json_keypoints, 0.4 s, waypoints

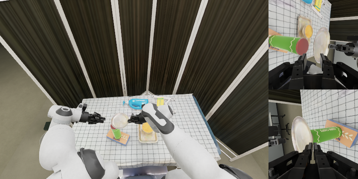R 362 77 317, 11 79 -60, -8 -60 -80, 4. L 355 283 347, 11 -83 -55, 8 -55 83, 30. Camera -84 26 1127, 69 2 -72, 0 -100 -2
{"right": {"points": [348.9, -17.4, 389.9, 363.4, 84.6, 327.2, 361.5, 70.1, 307.8]}, "left": {"points": [341.8, 382.7, 412.8, 356.9, 269.6, 367.7, 352.9, 297.1, 325.7]}}

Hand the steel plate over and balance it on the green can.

{"right": {"points": [348.5, -17.7, 390.1, 362.9, 83.0, 325.7, 361.5, 71.0, 309.7]}, "left": {"points": [347.7, 348.1, 385.2, 362.0, 233.8, 343.2, 358.3, 260.0, 300.6]}}
